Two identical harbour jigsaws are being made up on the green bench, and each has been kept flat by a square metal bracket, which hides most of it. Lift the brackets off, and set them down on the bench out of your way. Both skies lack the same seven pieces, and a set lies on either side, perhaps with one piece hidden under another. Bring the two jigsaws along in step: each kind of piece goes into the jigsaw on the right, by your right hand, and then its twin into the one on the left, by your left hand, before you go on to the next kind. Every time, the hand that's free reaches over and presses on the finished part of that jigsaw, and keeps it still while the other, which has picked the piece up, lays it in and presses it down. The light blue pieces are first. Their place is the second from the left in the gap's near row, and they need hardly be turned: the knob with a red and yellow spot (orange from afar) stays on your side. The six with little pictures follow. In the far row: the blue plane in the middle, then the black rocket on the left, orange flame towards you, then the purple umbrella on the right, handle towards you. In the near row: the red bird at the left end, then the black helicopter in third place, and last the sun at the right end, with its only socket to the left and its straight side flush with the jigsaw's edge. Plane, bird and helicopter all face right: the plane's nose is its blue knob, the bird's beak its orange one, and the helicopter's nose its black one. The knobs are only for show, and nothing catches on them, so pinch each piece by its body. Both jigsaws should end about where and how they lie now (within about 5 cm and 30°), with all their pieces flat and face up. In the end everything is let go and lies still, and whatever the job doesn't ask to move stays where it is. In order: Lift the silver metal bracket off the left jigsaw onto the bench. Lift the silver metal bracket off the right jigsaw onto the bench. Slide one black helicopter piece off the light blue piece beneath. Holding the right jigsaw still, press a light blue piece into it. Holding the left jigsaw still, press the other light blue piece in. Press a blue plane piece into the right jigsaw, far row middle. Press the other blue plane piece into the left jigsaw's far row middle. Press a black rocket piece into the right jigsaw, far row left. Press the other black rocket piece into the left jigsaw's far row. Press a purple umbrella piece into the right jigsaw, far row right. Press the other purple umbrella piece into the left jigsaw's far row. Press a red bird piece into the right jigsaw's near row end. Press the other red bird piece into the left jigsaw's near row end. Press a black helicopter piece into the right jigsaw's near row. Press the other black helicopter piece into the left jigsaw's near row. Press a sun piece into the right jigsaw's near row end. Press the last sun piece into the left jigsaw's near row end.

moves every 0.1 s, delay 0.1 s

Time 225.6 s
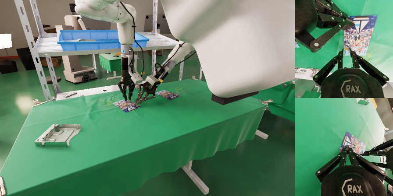C524 R483597435436571470424450542000e599506459 L470598454494600506424500435025e450480404

L502502500500500500476
L501502499500500500476
L500502499500500500486
L500504499
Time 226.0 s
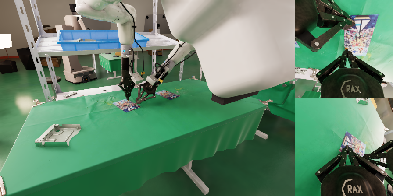C524 R483597435436571470424450542000e599506459 L470599454495600506424500435000e451480404

L500504499
R500501500 L500503499
L500502499
L499502499
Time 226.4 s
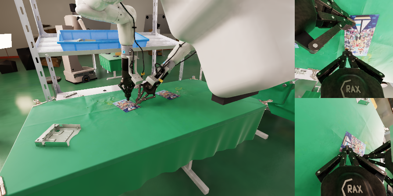C524 R483597435436571470424450542000e599506459 L470599454495600506424500435000e451481404

R500500500 L499501499
L500500499
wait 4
R500492500 L500493499
R500485500 L500485499
R506483511501500497530 L499484499500500500530
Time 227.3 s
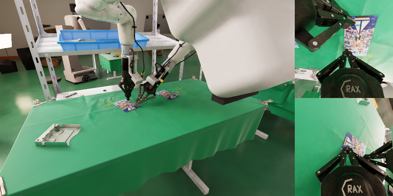C524 R484597434437572469423451542000e600504460 L470598454494600506424500435000e450480404

R510482523502501495530 L499488500500500499530
R514483528503501494523 L499491498499500499524
R516483528504500493506 L499491498499499499507
R517483528504500493500 L500490497
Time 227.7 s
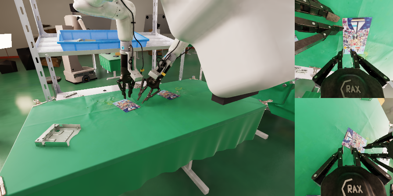C524 R491593440445578471419458540028e599496464 L469594453495600505424499435029e449477404

R516482528505500493500 L500489497
R518484528505501492500 L499488496
R516484528506500493500 L499488497499500499500
R517486527506500493540 L498489496e497485498
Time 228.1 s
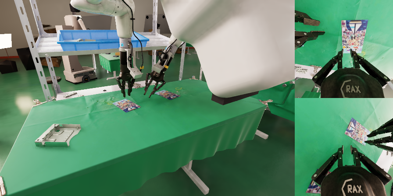C524 R501588450456586476414466538028e597486468 L469591451495600504424499435029e448474403

R517487527507501492540 L499489496e496484498
R517488527507501492540 L498488495500500499540
R515488526507499492540 L498489495499500499540
R517490527506500491529 L497491493498500499540
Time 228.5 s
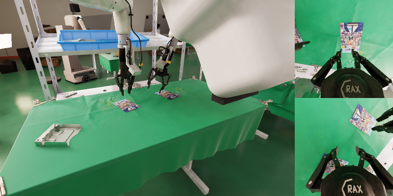C524 R511585461468593484410475535077e594477470 L468587448496600503424499435050e447470402

R516491527506500491516 L499491494499500499540
R517492526506500491500 L498492494499500499529
R516492525506500491500 L499492494499500498516
R506493516503501495500 L499495497e498489497
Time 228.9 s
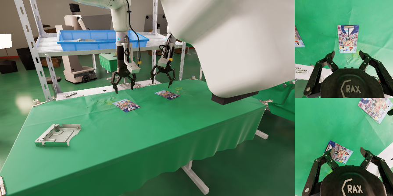C524 R521583471483598492407487533099e588471470 L467584445497600500423498436097e445468401

R503494513503501496500 L499496498e499488499
R506494514503500495500 L499496500
R506493515503499496500 L500496500
R501494510502500498500 L500498499
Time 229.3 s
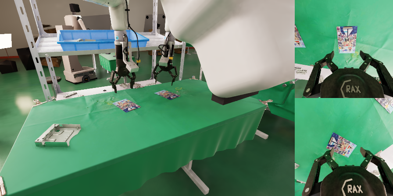C524 R526582477492600496406494533099e583468470 L467583444498600500423499436099e444465400

R500496508502500498500 L501498499
R499496507502500498500 L500498500
R499495507 L500498500499500500500
R498495506502500500500 L500498500e502494502
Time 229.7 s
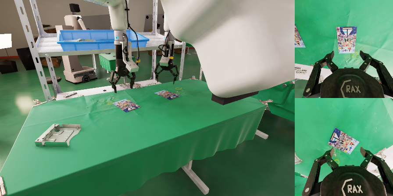C524 R530582480497600498406498533099e580466470 L466583443498600500424499435099e444465399

R498496507502500499500 L501498499
R498496506 L501497501
R497496506501500499500e493490499
R496496504e495490499
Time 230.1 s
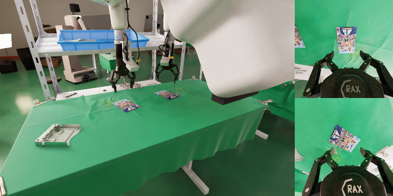C524 R532582482501600500406501533099e579466470 L467583443498600499423498436099e445464400

R491495501
R491496500
R492497500
R492497500
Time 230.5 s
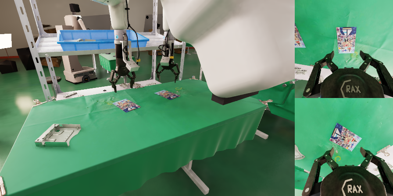C524 R532581483502600501406502533099e577464469 L467582443498600499424498436099e445464400

R492497499
R493497499
R496499499
R498499500
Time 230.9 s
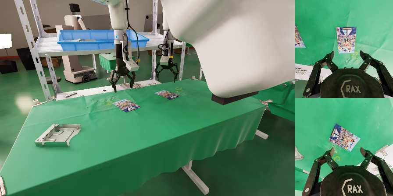C524 R531581483501600501406501533099e577463469 L467582443498600499424498436099e445464400

hold
hold
hold
hold
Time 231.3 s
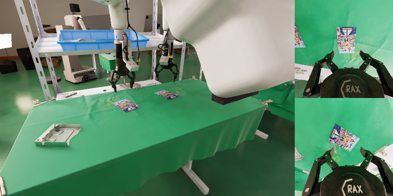C524 R531581483501600501406500533099e577463469 L467582443498600499424498436099e445464400

hold
hold
hold
hold
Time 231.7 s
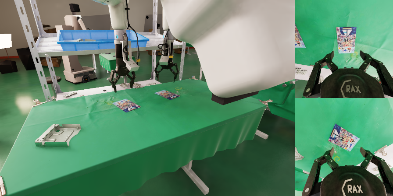C524 R530580483500600501406500533099e577463469 L467582443498600499424498436099e445464400

hold
hold
hold
hold
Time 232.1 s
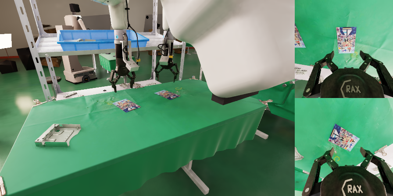C524 R530580483500600501406500533099e577463469 L467582443498600499424498436099e445464400

hold
hold
hold
hold
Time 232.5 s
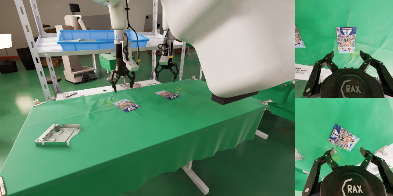C524 R530580483500600501406500533099e577463469 L467582443498600499424498436099e445464400

done
